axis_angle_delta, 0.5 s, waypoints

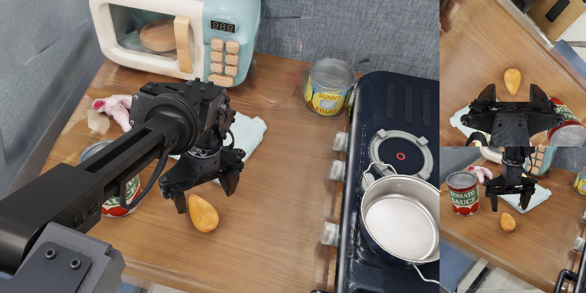R 256 -3 72, -4 1 -100, -71 70 4, 52. Camera -5 -120 576, 53 20 -82, 35 -94 0

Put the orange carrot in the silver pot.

position: -0.7 -0.2 -1.4; rotation: -0.12 -0.57 0.82 1.2; gripper: 5.3
